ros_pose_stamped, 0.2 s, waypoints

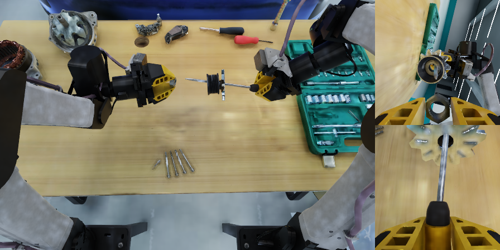R 366 -194 93, -2 66 -75, 100 3 -1, 22. L 367 38 120, 25 -96 -11, 27 -4 96, 24. Camera 64 -3 550, 40 -1 -92, 0 -100 1
right_pose: {position: {x: 0.3658, y: -0.1945, z: 0.0931}, orientation: {x: -0.653, y: -0.671, z: -0.244, w: 0.255}}
right_gripper: {position: 0.0216}
left_pose: {position: {x: 0.3667, y: 0.0380, z: 0.1205}, orientation: {x: 0.722, y: 0.185, z: 0.001, w: 0.666}}
left_gripper: {position: 0.0244}

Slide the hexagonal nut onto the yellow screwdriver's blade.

right_pose: {position: {x: 0.3652, y: -0.1952, z: 0.0930}, orientation: {x: -0.652, y: -0.671, z: -0.247, w: 0.251}}
right_gripper: {position: 0.0000}
left_pose: {position: {x: 0.3613, y: 0.0318, z: 0.1153}, orientation: {x: 0.722, y: 0.182, z: -0.016, w: 0.667}}
left_gripper: {position: 0.0093}
